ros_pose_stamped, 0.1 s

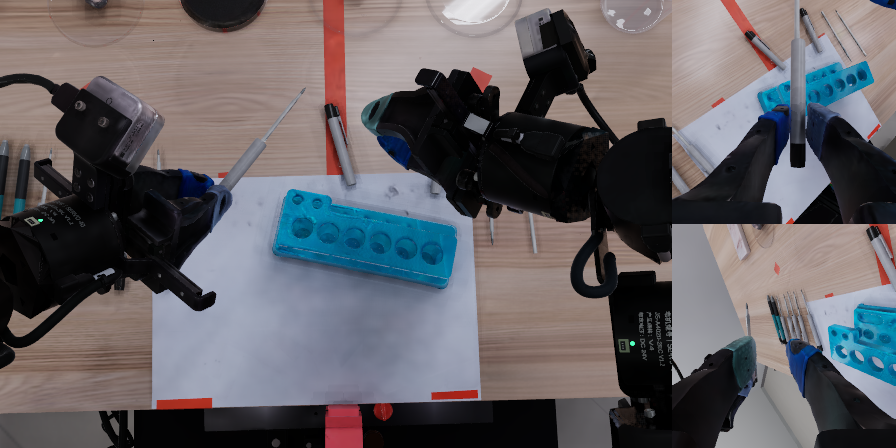R 294 -29 180, 37 73 -57, -32 -48 -82, 20. L 250 87 176, 37 -64 -67, -58 -72 37, 9. Camera 157 8 698, 13 -1 -99, -3 -100 0
right_pose: {position: {x: 0.2944, y: -0.0295, z: 0.1801}, orientation: {x: -0.855, y: 0.237, z: -0.094, w: 0.452}}
right_gripper: {position: 0.0197}
left_pose: {position: {x: 0.2505, y: 0.0872, z: 0.1756}, orientation: {x: 0.883, y: -0.236, z: 0.286, w: 0.286}}
left_gripper: {position: 0.0090}

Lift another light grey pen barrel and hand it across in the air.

right_pose: {position: {x: 0.2949, y: -0.0431, z: 0.1602}, orientation: {x: -0.895, y: 0.213, z: -0.105, w: 0.377}}
right_gripper: {position: 0.0205}
left_pose: {position: {x: 0.2417, y: 0.0971, z: 0.1580}, orientation: {x: 0.902, y: -0.193, z: 0.304, w: 0.239}}
left_gripper: {position: 0.0000}
